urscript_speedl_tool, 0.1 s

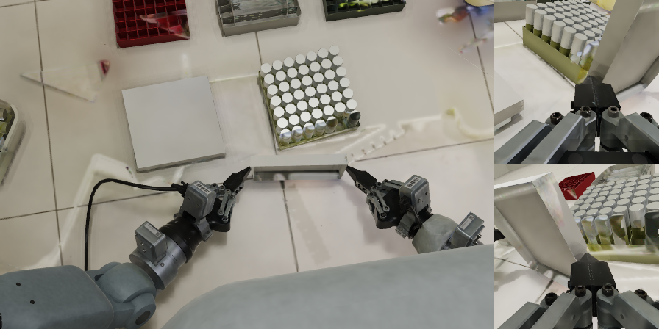R 172 1119 225, -69 30 66, 73 27 63, 0. L 1 1122 223, 63 31 71, 78 -26 -57, 0. Camera 1208, 0 98 20, 100 0 0

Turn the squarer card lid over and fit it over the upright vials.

speedl(in_tool([0.010, 0.003, 0.009, 0.01, 0.24, -0.17]), a=5) # right
rq_move(255) # right
speedl(in_tool([0.009, -0.007, 0.004, -0.01, 0.21, 0.16]), a=5) # left
rq_move(255) # left
